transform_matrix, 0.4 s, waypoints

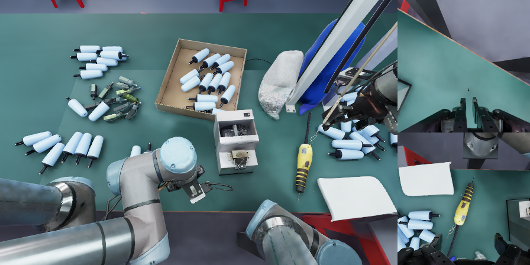R 340 -390 261, 0 1 -100, 0 100 1, 87. L 223 47 52, 0 0 -100, -50 87 0, 13. Camera 86 0 757, 43 1 -90, 1 -100 -1
right matrix: -1.000 -0.001 0.002 0.340 -0.001 1.000 0.006 -0.390 -0.002 0.006 -1.000 0.261; gripper: 0.087
left matrix: -0.868 -0.497 0.002 0.223 -0.497 0.868 0.000 0.047 -0.002 -0.001 -1.000 0.052; gripper: 0.013

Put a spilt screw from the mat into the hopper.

right matrix: -1.000 -0.008 0.001 0.339 -0.008 1.000 0.006 -0.390 -0.001 0.006 -1.000 0.262
left matrix: -0.869 -0.494 0.002 0.222 -0.494 0.869 0.000 0.048 -0.001 -0.001 -1.000 0.047
